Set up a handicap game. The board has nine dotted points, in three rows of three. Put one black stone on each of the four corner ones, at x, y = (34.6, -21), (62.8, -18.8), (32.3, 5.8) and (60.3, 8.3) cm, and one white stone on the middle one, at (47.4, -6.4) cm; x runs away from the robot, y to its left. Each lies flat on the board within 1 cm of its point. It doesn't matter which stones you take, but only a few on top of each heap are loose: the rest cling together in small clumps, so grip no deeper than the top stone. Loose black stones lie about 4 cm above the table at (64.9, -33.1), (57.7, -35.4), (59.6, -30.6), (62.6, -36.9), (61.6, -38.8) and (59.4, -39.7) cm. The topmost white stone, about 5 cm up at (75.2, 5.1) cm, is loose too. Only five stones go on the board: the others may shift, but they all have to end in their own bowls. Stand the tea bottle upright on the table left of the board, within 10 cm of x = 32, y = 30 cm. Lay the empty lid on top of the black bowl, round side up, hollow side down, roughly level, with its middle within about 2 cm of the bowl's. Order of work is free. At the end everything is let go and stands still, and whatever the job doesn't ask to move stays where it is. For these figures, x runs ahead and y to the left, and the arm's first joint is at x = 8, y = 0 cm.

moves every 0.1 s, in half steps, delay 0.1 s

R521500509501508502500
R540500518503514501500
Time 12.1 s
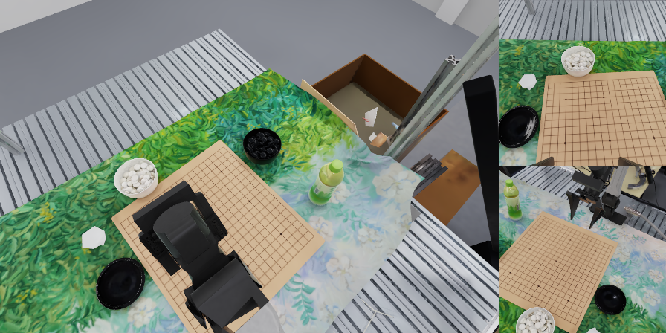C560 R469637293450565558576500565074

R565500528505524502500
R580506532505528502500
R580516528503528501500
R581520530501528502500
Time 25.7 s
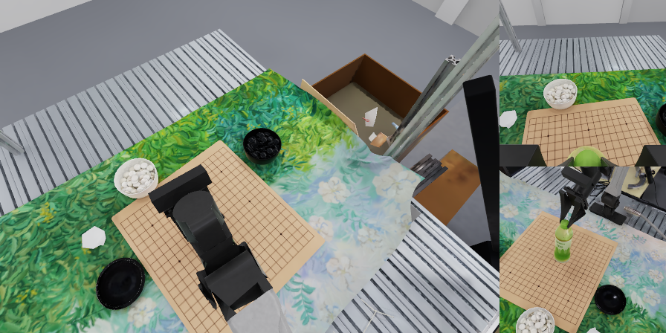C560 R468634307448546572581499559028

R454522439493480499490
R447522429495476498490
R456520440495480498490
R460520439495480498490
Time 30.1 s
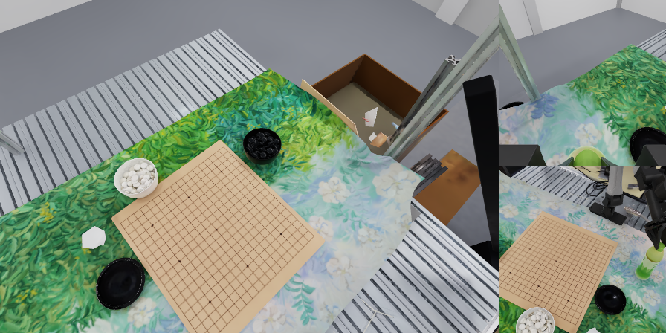C560 R427645228412548501501499600028

R494528491
R494528491
R494528491
R494526491
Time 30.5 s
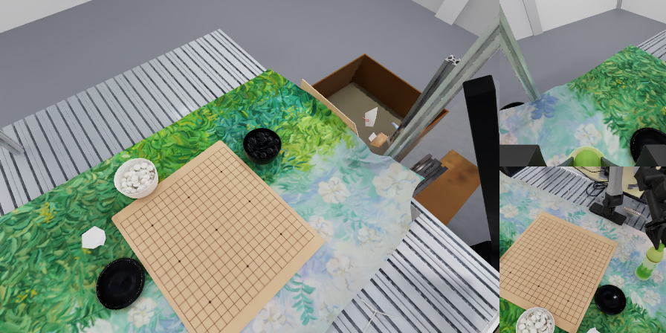C560 R426646228412547501501499600028

R495524493
R498514496
R501510497
R504510498
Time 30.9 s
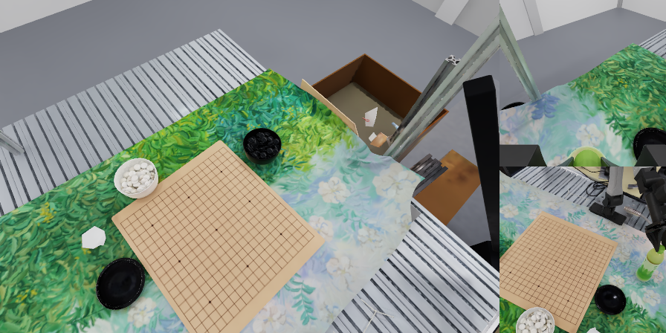C560 R425647227412547501501500600028

R504510498
R504510498
R504510498
R504510498
R504510498
R504510500
R504510500
R504508500
R504508500
R504508500
R504508500
R504508500
R504508500
R504508500
R504508500
R504508500
R504508500
R504508500501500497533
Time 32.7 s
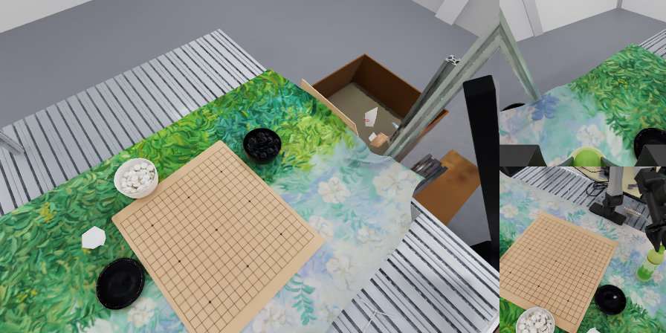C560 R425647227412547501501500600028

R504508500501500497533
R504508500501500497525
R503504501
hold
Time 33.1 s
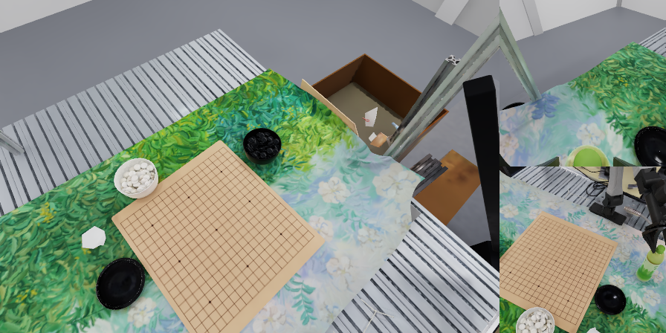C560 R425648227412548501502501600061

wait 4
R506490500
R513478499
R520458503
R526434505
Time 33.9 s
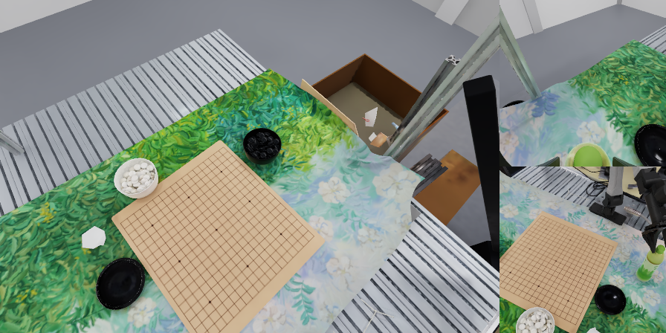C560 R427649227413550501501501600060

R522420534502508504500
R517422564502518506500
R517444579501522502500
R515470591501524497500
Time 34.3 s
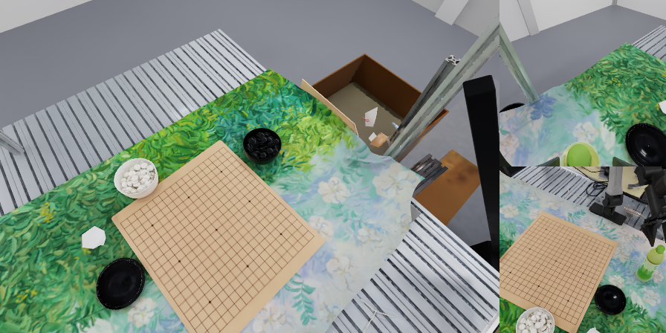C560 R429641232413549505506501600060

R513482590501524497500
R506484590501524497500
R500484569502518499500
R495486569502516499500
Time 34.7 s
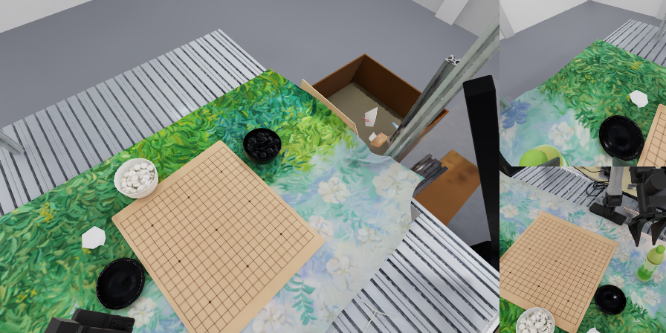C560 R431640246416551518521501598060

R494486576503518501500
R492486592503522501500
R492484577503516501500
R487482574504514505500
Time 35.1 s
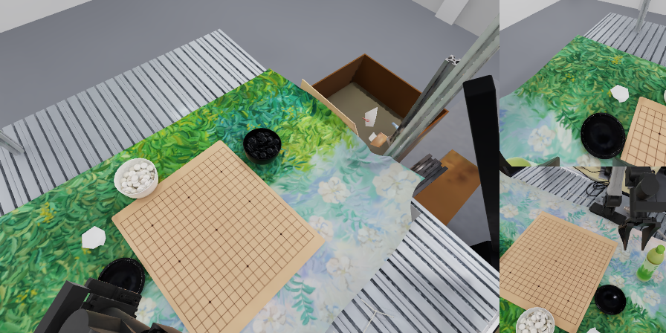C560 R431643258420554527532501595060

R482482578505514507500
R478486591503516507500
R477482576506514509500
R472482574506512510491
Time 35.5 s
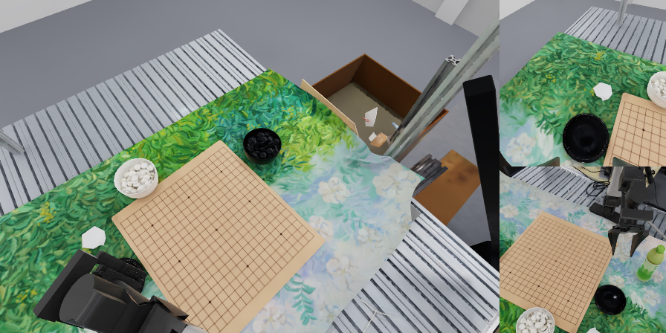C560 R430646269425557534541501591060

R469482577507510512491
R462486593507512512500
R468482582509510511500
R467484578509508511494
